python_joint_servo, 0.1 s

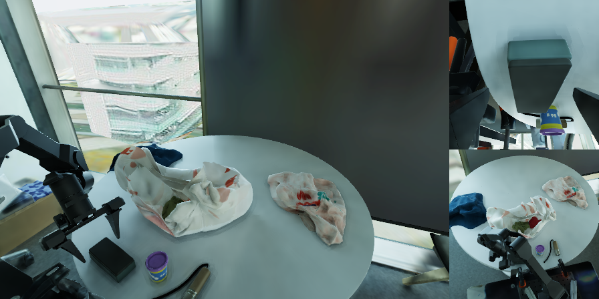R joints 37 142 97 -71 21 -38, 310 154 45, -11 -55 -83, 98 -17 -2, 84. Camera 89 -294 513, 81 37 -45, 42 -91 0
arm.servo_j([0.648, 2.484, 1.688, -1.241, 0.374, -0.666])
arm.gripper.move(0.084)

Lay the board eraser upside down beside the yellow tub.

arm.servo_j([0.617, 2.269, 1.543, -1.179, 0.281, -0.728])
